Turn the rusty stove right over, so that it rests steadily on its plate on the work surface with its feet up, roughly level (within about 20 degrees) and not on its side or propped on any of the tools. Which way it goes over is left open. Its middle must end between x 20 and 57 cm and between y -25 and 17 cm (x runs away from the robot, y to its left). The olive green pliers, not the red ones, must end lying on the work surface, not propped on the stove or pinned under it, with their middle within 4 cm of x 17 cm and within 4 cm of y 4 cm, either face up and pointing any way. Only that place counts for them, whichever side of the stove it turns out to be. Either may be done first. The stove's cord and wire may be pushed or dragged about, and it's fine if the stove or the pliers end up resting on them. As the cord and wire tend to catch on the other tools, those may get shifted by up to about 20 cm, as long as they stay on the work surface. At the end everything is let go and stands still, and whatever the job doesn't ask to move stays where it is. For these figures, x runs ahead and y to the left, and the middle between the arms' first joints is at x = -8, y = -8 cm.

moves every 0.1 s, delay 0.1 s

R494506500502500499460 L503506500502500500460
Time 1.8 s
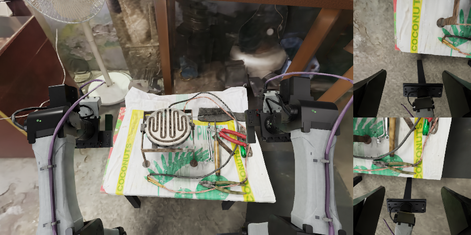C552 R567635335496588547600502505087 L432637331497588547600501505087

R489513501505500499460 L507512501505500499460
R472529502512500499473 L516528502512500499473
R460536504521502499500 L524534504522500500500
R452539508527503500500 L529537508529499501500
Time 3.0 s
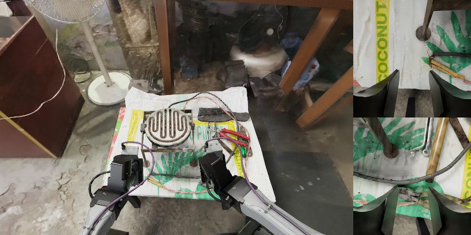C552 R527690331493561579598491515046 L455693328500563578600503498046

R462511528531510512500 L516502532534493495500
R472493527527510514500 L511487531530493494500
R478486522522508514500 L508479528526494494500
R486480517517507512500 L505469525522494494500
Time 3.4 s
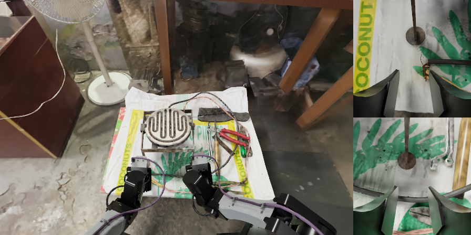C552 R518699335494545589599492511046 L459702332498550587600504500046

R492482512512506509500 L503470520517495494500
R497487507508505506500 L501477513512496496500
R500492504505504504500 L500484509509497497500
R500495502503503503500 L500487506507498497500
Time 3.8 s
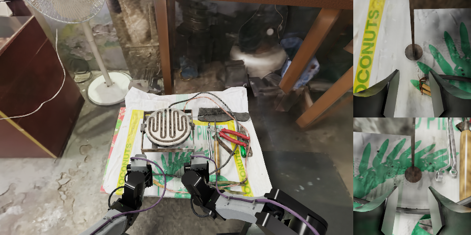C552 R516696338494538592600497507046 L459697335497540591600502502046

R500496501502502503500 L500489505505498498500
R500497501502502502500 L500492503504498498500
R501499500 L500493503503499499500
L500495502
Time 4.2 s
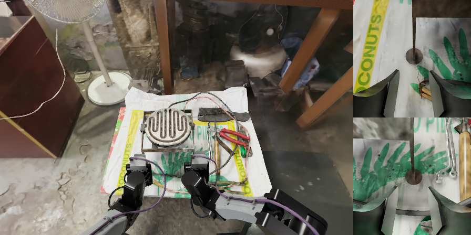C552 R516694338495536593600499505046 L459696336496537593600501504046

L500497501
L500498500
hold
hold
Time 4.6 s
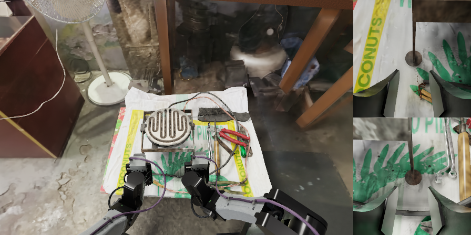C552 R516694338496535593600499505046 L459695337496536593600500504046

hold
hold
hold
R500504514505500500500 L500505514505501500500
R500507526510500500500 L499508527510501500500
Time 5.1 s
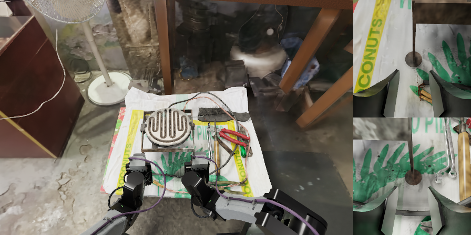C552 R516695339495535594600500505046 L460694337496534594600499504046

R500506529512500500500 L500508531512502500500
R499495531514500501500 L501498532514503500500
R493484531514498504500 L505478535519504497500
R492483530513497504500 L506475535519504497500
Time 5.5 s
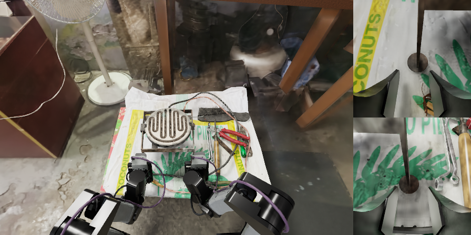C552 R518701345499528596600496502046 L458703343494532594600501506046

R492485527510497503500 L506480532515504498500
R490484525509497503500 L506482528513504499500
R489484522508497503500 L505485524510504500500
R491486518507497502500 L504489518508503500500
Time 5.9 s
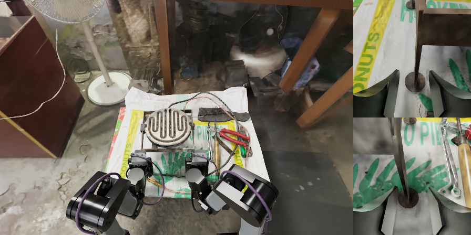C552 R518701350500522598600498501046 L458700350496523597600499505046

R493489516505497501500 L503492516505503501500
R493490517504497501500 L503495515504503501500
R493491518504497501500 L502496516503502501500
R493492517503497500500 L502499515502502501500
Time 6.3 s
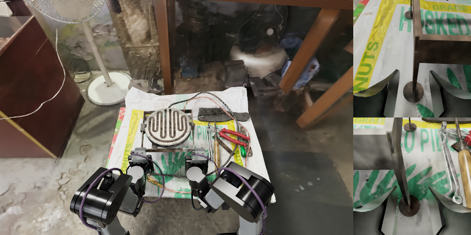C552 R517700353500519598600499500046 L458698353496519598600498504046

R493493514502496500500 L502500512501502502500
R493492512502496500500 L501501509501503502500
R493492510502497500500 L501501507501503502500
R493492509502497500500 L501502507
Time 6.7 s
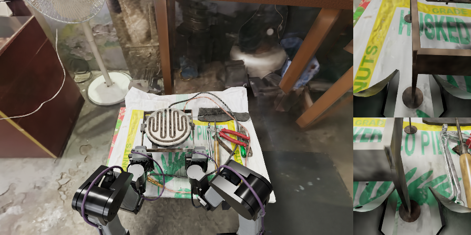C552 R517700354499519598600499501046 L458698354496518598600498504046

R493493509502497500500 L501501506
R493493508502497500500 L501500506
R495494507502498499460 L501500505501502501460
R497497504501498499460 L502499504501501501460
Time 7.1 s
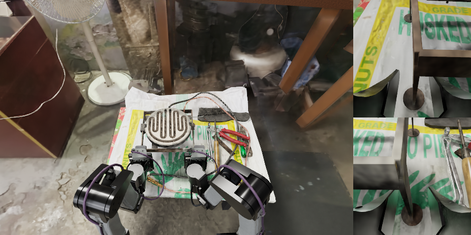C552 R516698356498518598600499502028 L458698355497518598600499503029

R499499502501499500472 L502500502500501500472
hold
hold
R501500501500501503500
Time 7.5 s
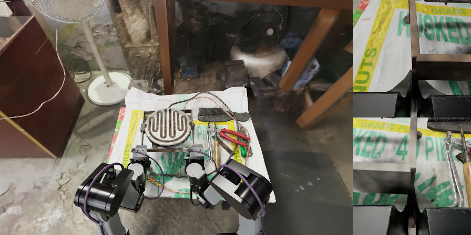C552 R515698356496518598600496505004 L459698356498518598600500502004

R501500501500501503497
R501500501500501503498
R501500501500501503498
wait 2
R501496499 L500496499
R501493497 L500493497
R501483490497501502498 L501483490497500500497
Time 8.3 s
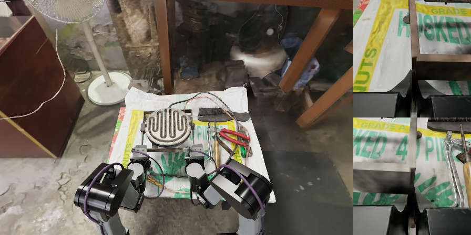C552 R515698356496518598600496505004 L459698356498518598600500502004

R501473484495501502497 L500473483495500500497
R500464477492501503497 L500464476494499500497
R500458474492501502497 L498458474494498500497
R502456472490502502498 L499456473493497500497
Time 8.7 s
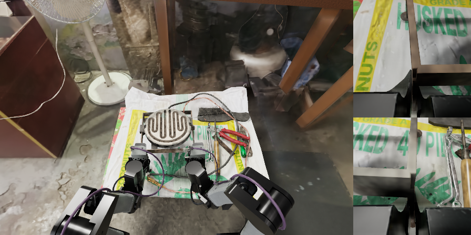C552 R515693350494528596600496508004 L459694349500531595600499501004

R501453473489503502497 L499453475492497501497
R502451472487504502497 L499451475489497501497
R503450469485504502497 L500450472487497501497
R504451466483504502497 L500451470485498501497
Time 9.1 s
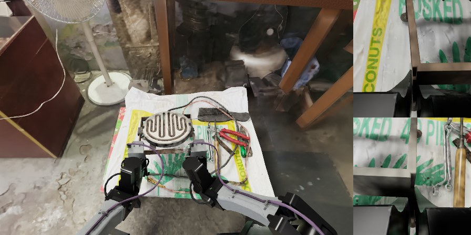C552 R516684342494545589600496509004 L459684340498547588600499503004

R504453464482504502497 L500453468484499501497
R504457465482504503498 L500456469484499501497
R504460466482503503498 L501460470484500501497
R504464469482503504497 L501464474485501501497
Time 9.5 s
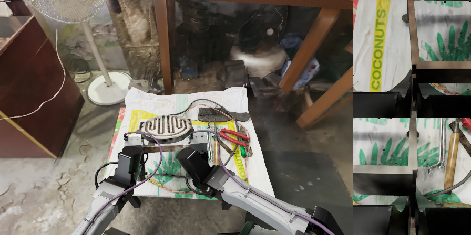C552 R516674335497564577600496508004 L459674332497565575600498506004

R504468473483503503497 L501468478485501501497
R502472479484503503498 L501473485486501501497
R501476484484503504497 L500476489487501501497
R500480490485502504497 L500479493488501501497
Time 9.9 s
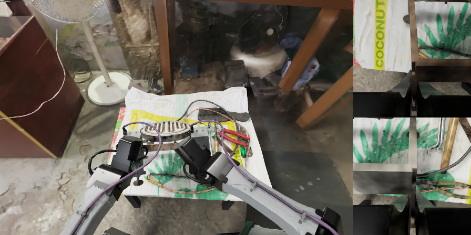C552 R517667329498577564600496508004 L460667327497578562600499507004

R499482492485502504497 L500482495488502501497
R499485496486502504497 L499484498488502501497
R498486498487502504497 L499485500489502501497
R499487503489501504497 L500487504490502500497
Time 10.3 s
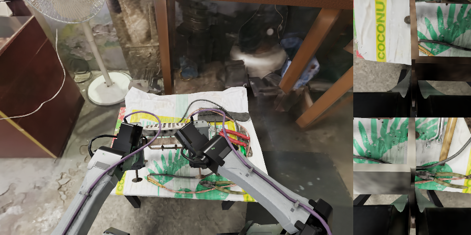C552 R517663332499585552600496507004 L460664330497586551600500507004

R499488505490501503497 L500487506491502500497
R499488510491501503497 L500487511492502500497
R499487514493501503497 L500487515494502500497
R499487521495501502497 L500487521496502500497
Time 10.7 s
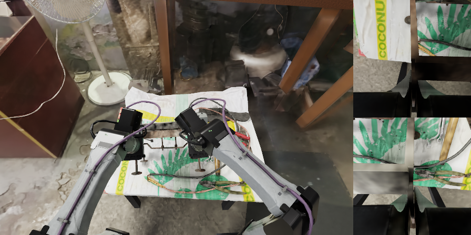C552 R516661337498590543600498507004 L459662335497590543600500507004

R498487526498501502497 L500488526
R499489531 L501490530
R499491533 L501493532
R499494536 L501496536
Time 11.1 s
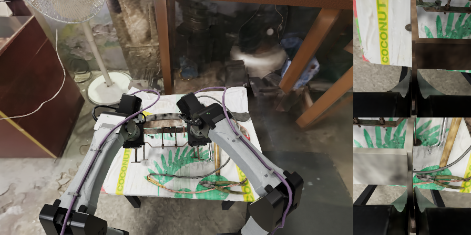C552 R516658347497592540600500508004 L459659345497591541600500506004

R499496538 L501499537502501500497
R499500535503501500497 L501502534
R499502532 L502504531501501500497
R499504527 L502506526
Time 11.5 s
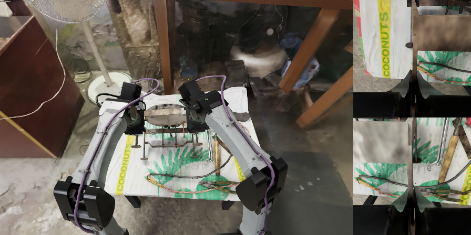C552 R515658361495590543600502507003 L458659360497589545600500506004

R500505526501501498498 L502507523500500500497
R500502514 L502503511
R500497511502500498497 L502497508
R499491511504499498497 L502495507
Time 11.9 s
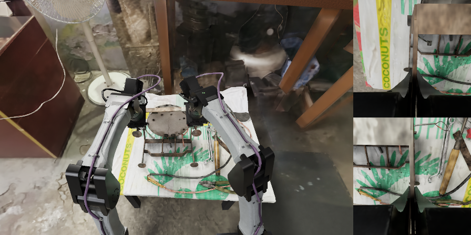C552 R514663369495591541600503506004 L458664368497589545600500505004

R499491512505499497497 L502496508
R499492514506499497497 L502497510502500500497
R499492512505499497497 L502497508
R499492512505499496497 L502498508
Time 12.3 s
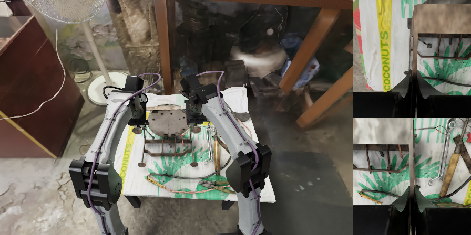C552 R514663372494591541600504505004 L458664371497589545600500505004

R500493511505499496497 L502498507
R500493509505499496497 L502498506
R501494508505499495497 L503498506
R501495508504499495497 L503498507
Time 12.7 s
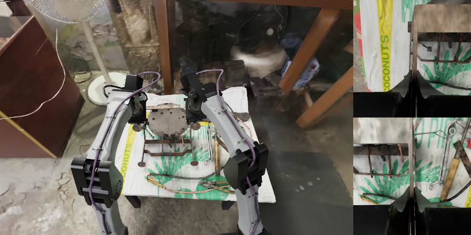C552 R514664375494590543600505505004 L457664374497589545600500506004

R501495507504499495497 L503498505
R502495505503498495497 L504498504
R502495504503498495497 L504498503
R502495503503498495497 L504498502
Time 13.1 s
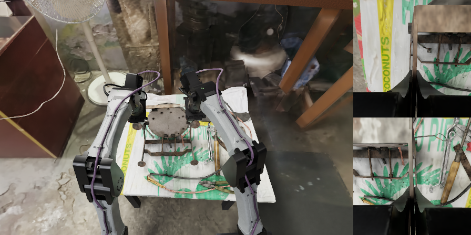C552 R513664377494590543600505505004 L457665375497589545600500506004

R502495503503499495497 L504498502
R502495503503498495497 L504498502
R502495502503499495497 L504497502
R502495502503499495497 L503497502
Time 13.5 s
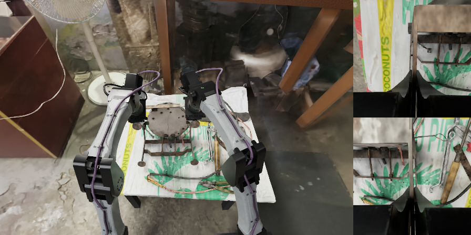C552 R513663377494590543600505505004 L457665375497590544600500507004

R502496502503499496497 L502497502
R504496502503499496497 L502498502
R504496502503500496497 L502498502
R504496502503500496497 L502498502
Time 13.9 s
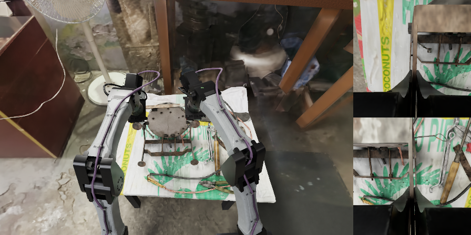C552 R513663377494590543600504506004 L457665375497590544600500507004

R504496502503500497497 L502498502
R504496502503501498497 L502498502
R504496502503502499497 L502498502
R503496502502502499497 L502498502
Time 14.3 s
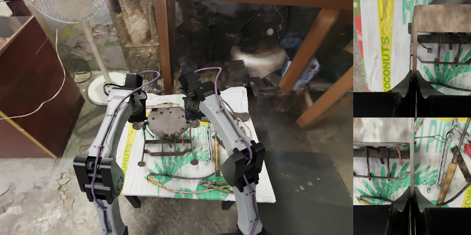C552 R513663377495590544600501508004 L457665375497590544600500506004

R503497502502502499497 L502498502
R503497502502502500497 L502498502
R503488498505502500540 L502498502
R502480493508502500540 L502498502
R497468482510499503540 L501498502
R492464469507494506527 L500499502
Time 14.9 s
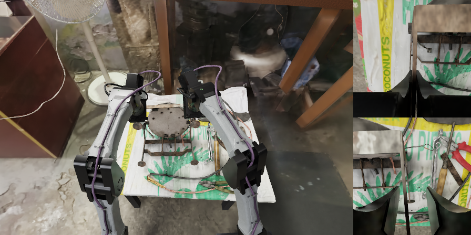C552 R518657380505582557600494500047 L457665375496589545600501506004

R485470465505491507521 L500499502
R482479466503489507509 L500499502
R482495469501489506500 L500499502
R482505471499489505500 L500499502
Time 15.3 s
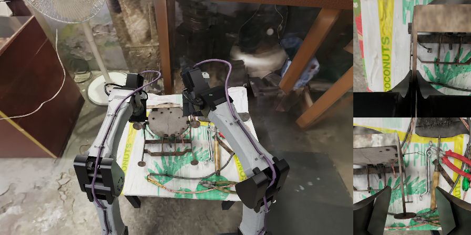C552 R519644374504571570600496499067 L457665375496589545600501506004

R481513474498489505500 L500499502
R481515477498489505500 L500499502
R481521480498489505500 L500499502
R481525482497489505500 L500499502
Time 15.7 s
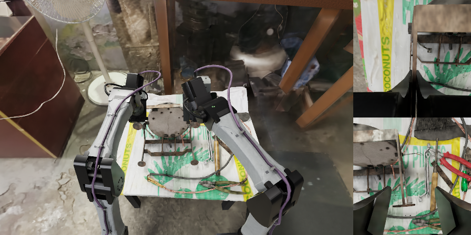C552 R519644369505565576600495498067 L457665375496589545600501506004

R480530486497488505500 L500499502
R480532488497488505500 L500499502
R480528489496487505500 L500499502
R479525490495487505500 L500499502
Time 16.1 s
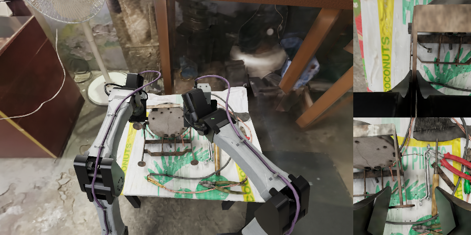C552 R519651369505561579600496497067 L457665375496589545600501506004

R480523490494487505500 L501499502
R480524489493486504500
R480524488492486504500
R481523488492486503500
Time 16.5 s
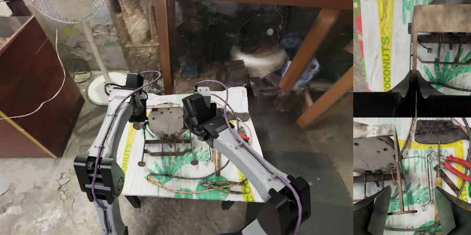C552 R519653370505558581600497496067 L457665375496589545600501506004

R481523487492486503500
R481524487491486502500
R481522486491486502500
R481520486490485502500
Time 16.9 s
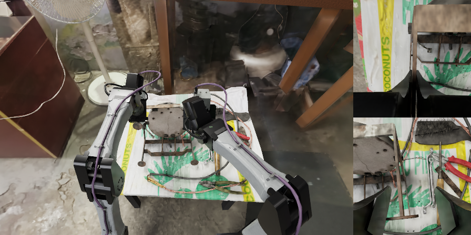C552 R519655371505556583600498495067 L457665375496589545600501506004

R481519485490485502500
R482518484489485502500
R482519484489485501500
R482519483489485501500
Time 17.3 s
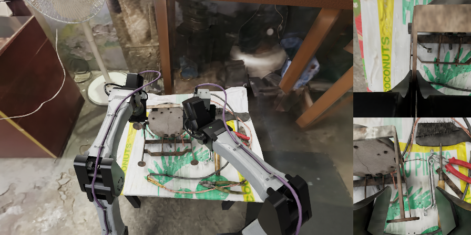C552 R519655371505555583600498495067 L457665375496589545600501506004

R482519484489485502500
R482516485490487503500
R483513488491489504500
R485509490493491504500
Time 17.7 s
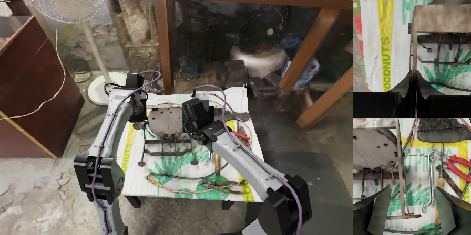C552 R518658369501559580600496501067 L457665375496589545600501506004

R487507493495492504500
R489504496496494504500
R492502498498496504500
R495500499499498503500
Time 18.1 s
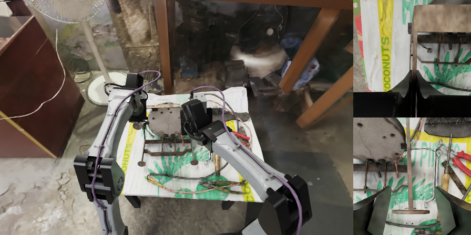C552 R515660367495563577600499507067 L457665375496589545600501506004

R497499501
R499498501
R500498502
R501498502
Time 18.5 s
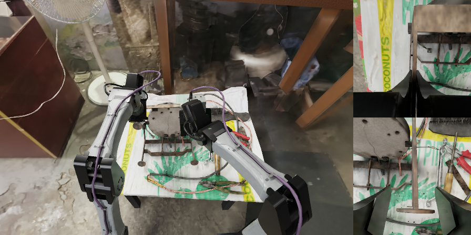C552 R514660366493564577600500509067 L457665375497589545600501506004

R501498502
R501498502
R501498502
R501498502
R501498502
R500498501
R500498501501501500460
R500498501501501500460
R501499502501501500460
R497498501501499501465
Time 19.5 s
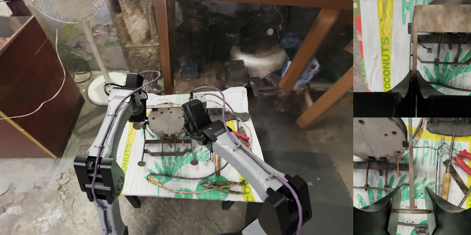C552 R515660366495564577600499508036 L457665375497589545600501506004

R497498501501499501465
R497498501500499501465
R497498501 L500490496504500500540
R497498501 L500481492507499500540
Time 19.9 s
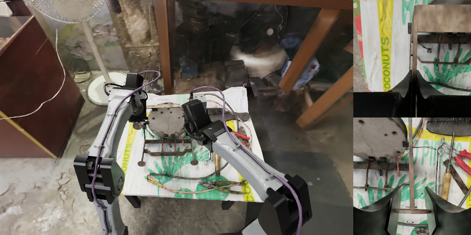C552 R515660366495564577600499508036 L458664377498588548600499505013

R498498501 L497471479508498502540
R498498501 L489472455502496505526
R498498501 L484492449494495506521
R498498501 L481507449490493507510
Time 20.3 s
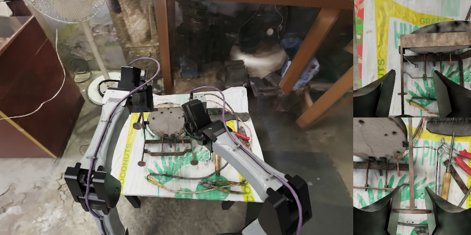C552 R515660366495564577600499508036 L462643380505570571600493501068

R498498501 L480519451488492508500
R499498501 L480529450487492509500
R498498501 L480529451489492509500
R498498501 L478532454490491509500
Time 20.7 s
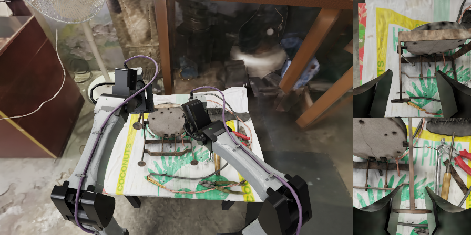C552 R515660366495564577600499508036 L463638374506564576600491499068

R499498501 L477536458490491509500
L477546463489491510500
L477553467488491510500
L477559471488491510500
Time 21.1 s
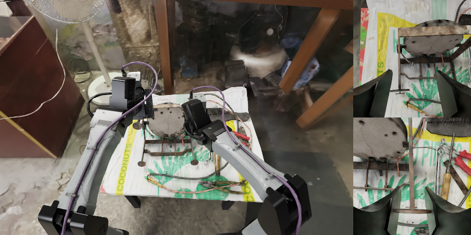C552 R515660367495564577600498508036 L464638370506558581600491499068

L477560473488491509500
L477555474488491509500
L478551475487491509500
L478549475487491509500
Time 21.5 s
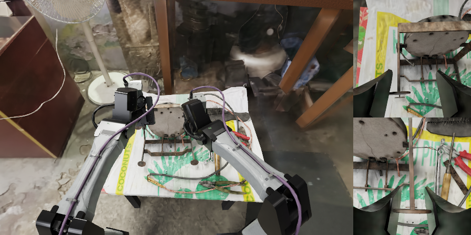C552 R515660367495564577600498508036 L463644370505554584600492500068

L477550474485492509500
L476552473484491509500
L476552473484491509500
L476553472483491509500
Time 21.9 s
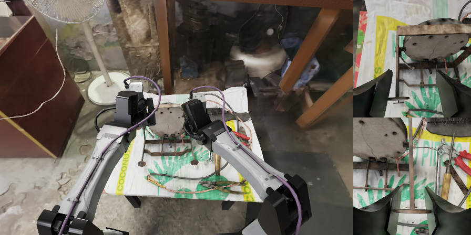C552 R515660367495564577600498508036 L464646371505551586600491500068

L476553471483492510500
L476550471483492510500
L476549470482492509500
L476549469481492509500
